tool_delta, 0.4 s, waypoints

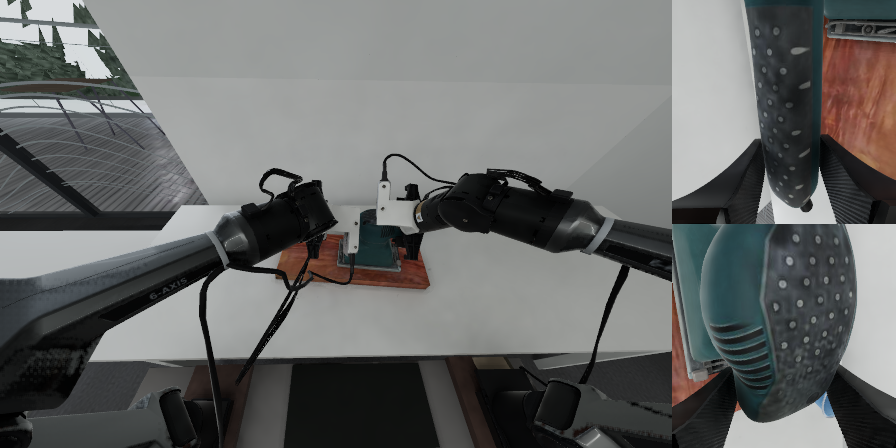R 161 345 316, -10 83 54, 6 -54 84, 63. L -46 336 323, -5 75 66, -2 66 -75, 37. Camera 526, 1 73 68, 100 -2 0

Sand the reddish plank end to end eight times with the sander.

R427501492500493498461 L564504493500503498463
